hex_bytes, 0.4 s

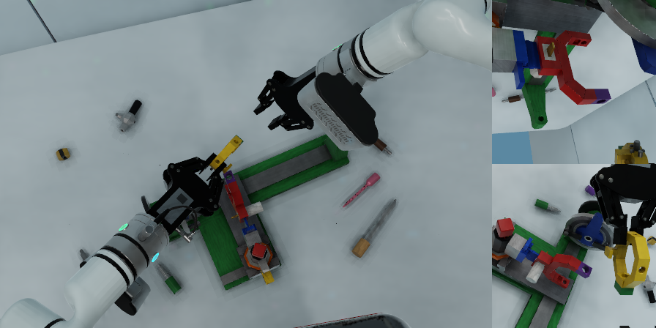R 34 825 308, -54 84 -5, -67 -39 63, 23. L -46 844 236, 53 42 73, -74 -20 65, 12. Camera 1063, 0 96 27, 100 0 0

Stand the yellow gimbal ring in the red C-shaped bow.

8008008008008008009EB83D7FA806726773A71FFF
